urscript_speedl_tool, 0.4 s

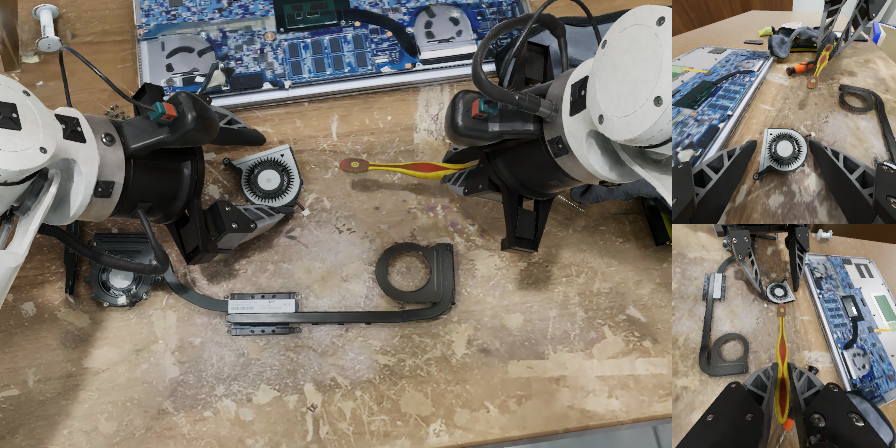R 96 735 361, -45 86 22, 9 -21 97, 12. L -60 780 378, 71 65 26, 33 1 -94, 65. Camera 790, 0 92 40, 100 0 0

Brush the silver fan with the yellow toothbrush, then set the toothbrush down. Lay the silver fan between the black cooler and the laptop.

speedl(in_tool([-0.078, -0.055, -0.067, -0.06, -0.01, 0.13]), a=5) # right
rq_move(255) # right
speedl(in_tool([0.022, 0.001, -0.021, 0.00, 0.00, 0.00]), a=5) # left
rq_move(51) # left
